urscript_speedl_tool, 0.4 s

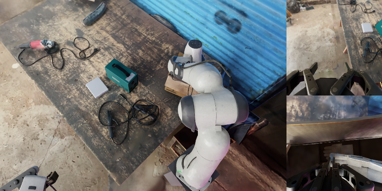R 285 1041 671, 8 99 10, 85 -1 -53, 9. L -416 821 14, -29 88 38, 80 0 60, 85. Camera 1222, 0 90 44, 100 0 0

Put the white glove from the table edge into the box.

speedl(in_tool([0.001, 0.068, 0.042, 0.00, 0.11, -0.01]), a=5) # right
rq_move(254) # right
speedl(in_tool([0.000, 0.000, 0.000, 0.00, 0.00, 0.00]), a=5) # left
rq_move(9) # left
